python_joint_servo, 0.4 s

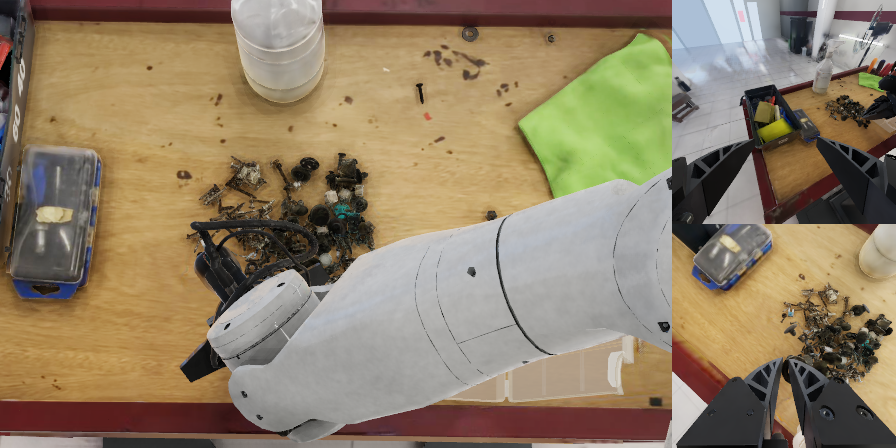R joints 25 -82 -39 -120 153 5 -42, 303 64 68, 29 24 -93, 62 -78 0, 7. L joints 130 -62 -167 -128 -15 49 -82, 259 414 233, 75 -30 -59, -39 -92 -2, 90. Camera 162 -24 918, 26 0 -96, 2 -100 0
right.servo_j([0.433, -1.424, -0.685, -2.099, 2.668, 0.089, -0.730])
right.gripper.move(0.007)
left.servo_j([2.269, -1.089, -2.918, -2.243, -0.268, 0.854, -1.439])
left.gripper.move(0.090)

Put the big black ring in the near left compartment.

right.servo_j([0.400, -1.394, -0.648, -2.094, 2.717, 0.098, -0.785])
right.gripper.move(0.000)
